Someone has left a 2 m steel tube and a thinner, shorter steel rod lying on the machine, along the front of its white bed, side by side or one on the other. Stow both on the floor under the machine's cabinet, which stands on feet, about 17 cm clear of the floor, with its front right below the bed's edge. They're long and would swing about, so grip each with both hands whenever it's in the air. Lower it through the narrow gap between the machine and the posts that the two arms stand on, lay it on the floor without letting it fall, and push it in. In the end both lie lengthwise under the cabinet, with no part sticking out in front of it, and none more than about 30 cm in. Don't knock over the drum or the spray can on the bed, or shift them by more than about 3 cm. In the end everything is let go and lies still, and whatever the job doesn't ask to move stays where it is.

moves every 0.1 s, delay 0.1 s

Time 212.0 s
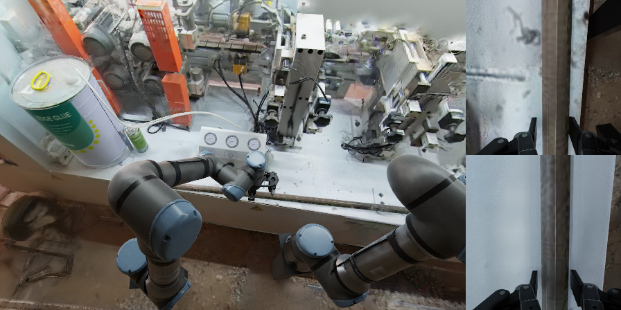C558 R701769346500600503488503401031 L520769367500600502488502401030

R499501498499500500469 L499498498501500500470
R499501498499500500469 L499499498501500500470
R499501498499500500469 L499499499500500500470
R499501498 L499499499
R499501498
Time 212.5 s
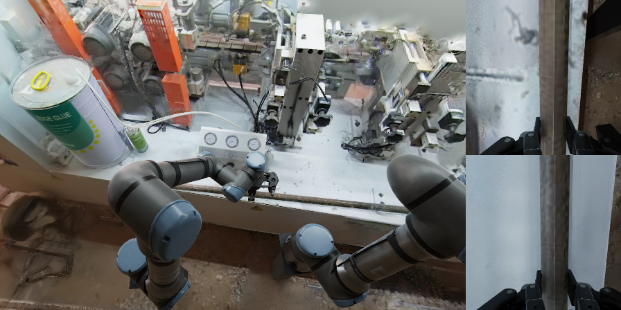C558 R701769346500600502488502401031 L520769367500600502488502401030

R500500500 L500500500
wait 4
R499489494503500500490 L499490496503500500490
R498478489505500499490 L499479491505500499490
R497477483507501499490 L498479487507501499490
R497478479509501498490 L498481485509501498490
R497484478509501498490 L498486484509501498490
R497488477510501498490 L498490484510501498490
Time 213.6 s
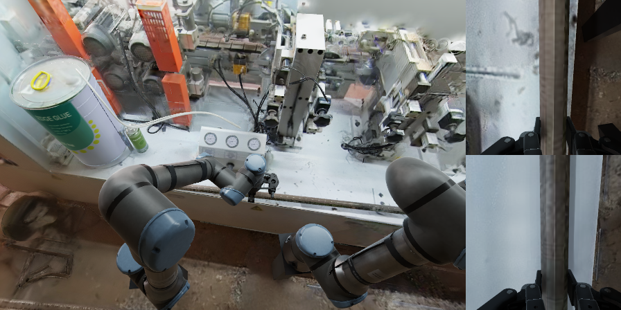C558 R700764342501600508488508401031 L520764364501600508488508401030

R498491478509501498490 L498493484509501499490
R497493477509501499490 L498495484509501499490
R497495477509501499490 L498496485509501499490
R497496477509501499490 L498498484509501499490
R497497476510501499490 L498498484509501499490
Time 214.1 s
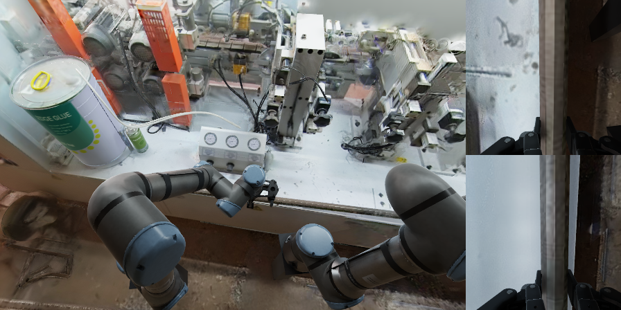C558 R699762335502598517487517402031 L519763359502598517487517402030

R497497477510501498490 L498499484509501498490
R497499477510501498490 L498500484510501498490
R497501477510501498490 L498502484510501498490
R497502477511501498490 L498503484511501498490
R497504477511501498490 L498503484511501499490
